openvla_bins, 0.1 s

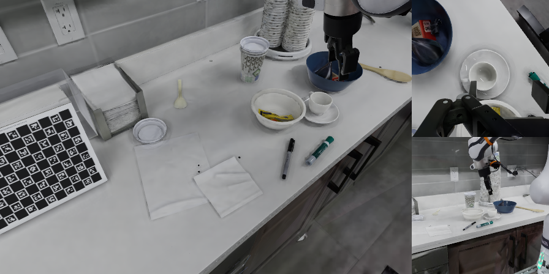R 330 -173 703, 29 57 77, 7 79 -61, 70. Camera 579, 1 -68 -74

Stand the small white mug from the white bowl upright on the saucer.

128 128 128 128 128 128 203
